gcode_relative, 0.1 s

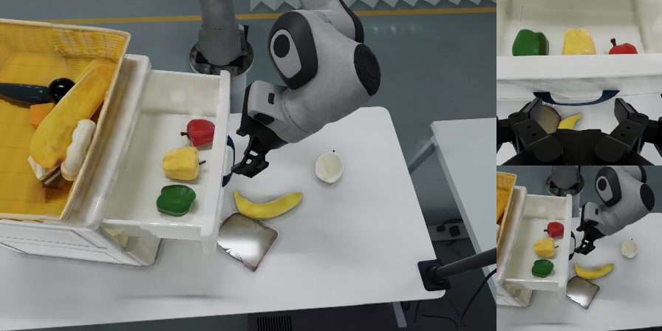R 559 139 270, -2 -57 -82, -100 0 3, 85. Camera 909 195 865, -47 -5 -88, -11 99 1

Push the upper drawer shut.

G91 G1 X0.0 Y-12.7 Z1.0 A0.0 B0.0 C0.0 S85.0
